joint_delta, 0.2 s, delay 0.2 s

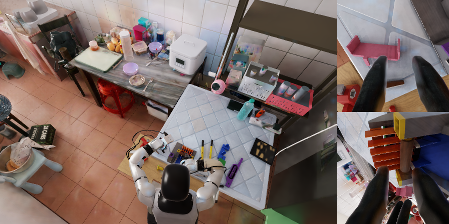R joints -78 -38 76 -26 -74 -65 83, 284 -58 101, 74 0 -68, -64 34 -69, 27. L joints -83 47 -63 13 -54 71 -21, 354 81 80, 28 -24 -93, -80 -60 -8, 29. Camera -139 36 1199, 57 3 -82, 8 -100 2

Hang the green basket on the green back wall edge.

R495490430538488610498503 L500500500500500500500499
